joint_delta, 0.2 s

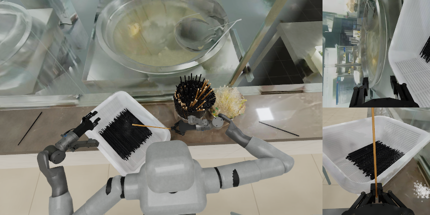R joints 35 79 -52 -126 57 -1 40, 290 -47 200, 8 96 -27, 99 -5 12, 4. L joints 59 53 -78 -119 -19 -33 -49, 358 359 313, 77 -59 -25, -31 -1 -95, 44. Camera -27 30 1112, 45 -2 -89, -9 -100 -2

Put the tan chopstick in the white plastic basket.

R444385562486532588470496 L479558466508494401464499
